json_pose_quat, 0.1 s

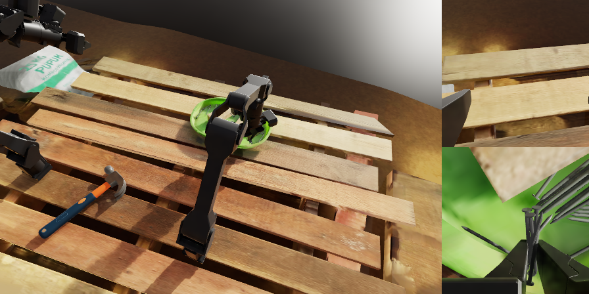R 423 -298 29, -3 1 -100, 78 -63 -3, 5. L 354 305 293, 77 -2 -64, -2 -100 1, 86. Camera -173 -462 807, 54 25 -81, 42 -91 0
{"right": {"position": [0.423, -0.298, 0.029], "rotation": [0.011, -0.903, -0.429, 0.012], "gripper": 0.005}, "left": {"position": [0.354, 0.305, 0.293], "rotation": [0.009, 0.905, -0.004, 0.426], "gripper": 0.086}}

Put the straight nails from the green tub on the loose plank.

{"right": {"position": [0.407, -0.296, 0.065], "rotation": [0.009, -0.897, -0.441, 0.009], "gripper": 0.000}, "left": {"rotation": [0.008, 0.905, -0.003, 0.426]}}
